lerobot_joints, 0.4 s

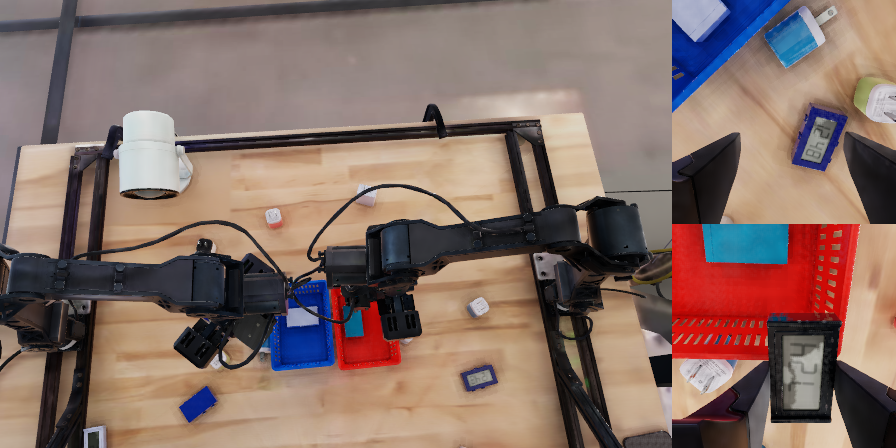R joints -4 107 81 -66 0 -7, 22 -131 90, 0 -2 -100, 100 6 0, 33. L joints -1 104 77 -65 0 39, -5 142 89, -1 2 -100, -77 64 2, 56. Camera -152 -25 942, 33 -2 -94, -8 -100 0
{"right_j1.pos": -3.5, "right_j2.pos": 106.6, "right_j3.pos": 80.7, "right_j4.pos": -66.2, "right_j5.pos": 0.0, "right_j6.pos": -7.0, "right_grip.pos": 41, "left_j1.pos": -0.6, "left_j2.pos": 104.0, "left_j3.pos": 76.7, "left_j4.pos": -64.7, "left_j5.pos": 0.4, "left_j6.pos": 38.9, "left_grip.pos": 70}

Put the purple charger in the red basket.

{"right_j1.pos": -0.9, "right_j2.pos": 113.4, "right_j3.pos": 89.3, "right_j4.pos": -67.9, "right_j5.pos": -0.1, "right_j6.pos": -4.0, "right_grip.pos": 0, "left_j1.pos": -0.9, "left_j2.pos": 98.4, "left_j3.pos": 67.7, "left_j4.pos": -61.4, "left_j5.pos": 0.3, "left_j6.pos": 48.0, "left_grip.pos": 70}
